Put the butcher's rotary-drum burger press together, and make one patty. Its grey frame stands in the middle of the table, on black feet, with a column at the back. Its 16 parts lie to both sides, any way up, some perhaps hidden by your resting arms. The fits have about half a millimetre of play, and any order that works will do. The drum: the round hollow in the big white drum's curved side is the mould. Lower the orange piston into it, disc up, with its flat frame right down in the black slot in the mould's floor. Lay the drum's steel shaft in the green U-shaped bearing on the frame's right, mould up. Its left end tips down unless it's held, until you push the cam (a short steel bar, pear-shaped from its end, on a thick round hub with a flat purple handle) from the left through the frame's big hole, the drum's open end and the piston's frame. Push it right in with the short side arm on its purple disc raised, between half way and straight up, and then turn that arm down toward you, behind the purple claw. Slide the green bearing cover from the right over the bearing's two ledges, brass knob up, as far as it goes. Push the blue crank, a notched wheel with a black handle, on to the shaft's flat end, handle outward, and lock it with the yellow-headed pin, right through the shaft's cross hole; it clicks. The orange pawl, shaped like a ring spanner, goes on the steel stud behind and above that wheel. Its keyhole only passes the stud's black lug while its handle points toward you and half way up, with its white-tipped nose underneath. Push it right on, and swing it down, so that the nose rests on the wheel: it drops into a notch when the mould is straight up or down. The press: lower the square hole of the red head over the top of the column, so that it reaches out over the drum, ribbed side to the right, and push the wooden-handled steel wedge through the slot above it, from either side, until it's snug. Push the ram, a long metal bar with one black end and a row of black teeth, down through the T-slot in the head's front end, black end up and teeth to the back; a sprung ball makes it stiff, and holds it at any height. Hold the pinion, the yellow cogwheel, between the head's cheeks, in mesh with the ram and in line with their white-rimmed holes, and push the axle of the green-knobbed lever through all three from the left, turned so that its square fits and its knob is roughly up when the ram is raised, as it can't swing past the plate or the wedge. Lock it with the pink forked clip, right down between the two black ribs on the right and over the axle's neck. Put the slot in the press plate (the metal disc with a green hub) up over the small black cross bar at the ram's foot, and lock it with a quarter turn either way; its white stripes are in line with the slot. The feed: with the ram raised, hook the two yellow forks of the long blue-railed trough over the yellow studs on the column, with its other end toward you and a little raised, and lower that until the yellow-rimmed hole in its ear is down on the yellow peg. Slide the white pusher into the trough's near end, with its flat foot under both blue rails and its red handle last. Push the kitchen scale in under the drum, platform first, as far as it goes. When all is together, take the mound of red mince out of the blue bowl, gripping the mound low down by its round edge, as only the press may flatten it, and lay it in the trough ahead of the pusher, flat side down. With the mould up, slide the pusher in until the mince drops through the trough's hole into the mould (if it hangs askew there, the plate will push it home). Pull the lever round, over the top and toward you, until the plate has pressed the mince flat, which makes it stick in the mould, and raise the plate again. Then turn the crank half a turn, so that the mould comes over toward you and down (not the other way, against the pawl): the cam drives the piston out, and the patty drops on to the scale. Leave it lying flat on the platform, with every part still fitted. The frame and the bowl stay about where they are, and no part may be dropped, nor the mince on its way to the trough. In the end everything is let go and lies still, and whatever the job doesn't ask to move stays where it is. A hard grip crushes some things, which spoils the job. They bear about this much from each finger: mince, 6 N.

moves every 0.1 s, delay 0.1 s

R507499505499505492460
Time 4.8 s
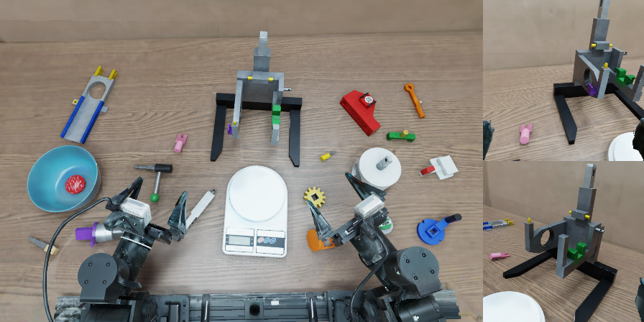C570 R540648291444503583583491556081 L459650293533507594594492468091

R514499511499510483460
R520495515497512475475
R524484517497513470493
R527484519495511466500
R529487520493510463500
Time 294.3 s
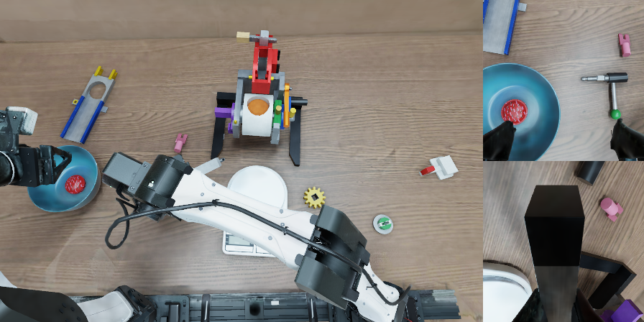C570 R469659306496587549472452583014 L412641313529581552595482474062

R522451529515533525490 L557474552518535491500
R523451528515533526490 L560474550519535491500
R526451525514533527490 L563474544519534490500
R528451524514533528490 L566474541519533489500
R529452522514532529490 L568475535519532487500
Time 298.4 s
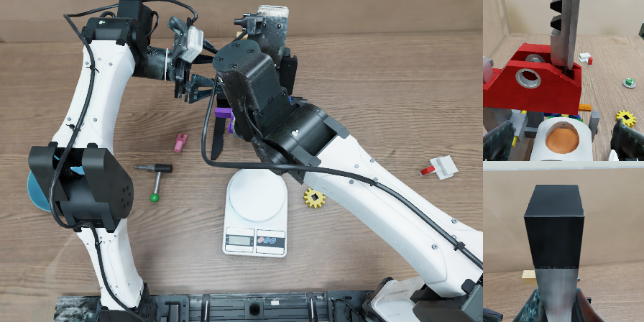C570 R508606344507525597600500493014 L492629345597525501502497400062

R501508499
R500506499
R500504499
R500503500
R499502500
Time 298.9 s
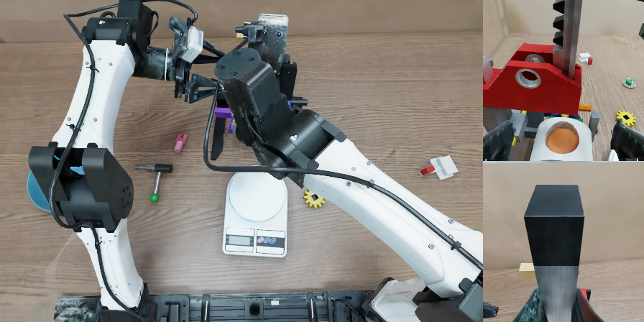C570 R508609344507525597600500493014 L492629345597525501502497400062

hold
R499501500
R499502500
R499502500
R499502500
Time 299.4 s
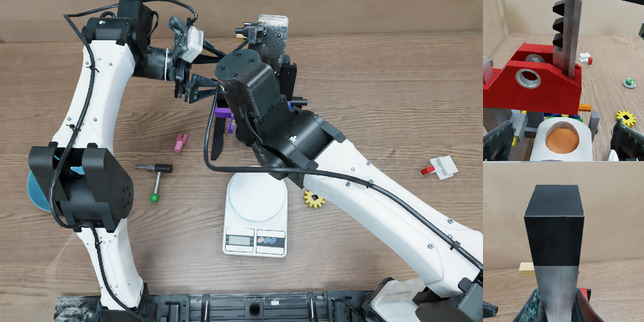C570 R508609344507525597600500493014 L492629345597525501502497400062

R499502500
R499502500
R500503500
R499503500
R499502500
R499502500
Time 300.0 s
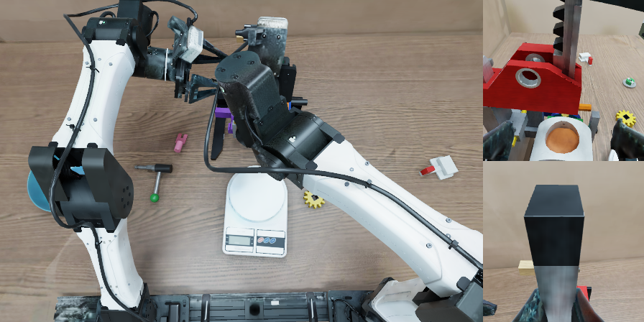C570 R508610344507525597600500493014 L492629345597525501502497400062

R499502500
R499503500
R499503500
R499502500
hold
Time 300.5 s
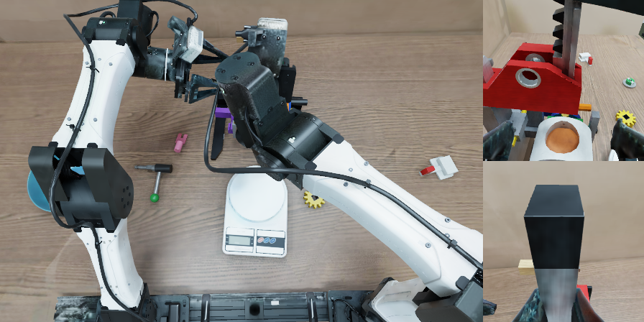C570 R508610344507525597600500493014 L492629345597525501502497400062

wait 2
R500504500499499500507
R500507500
R498508500499499499500
R497508499
R496509498500498499500
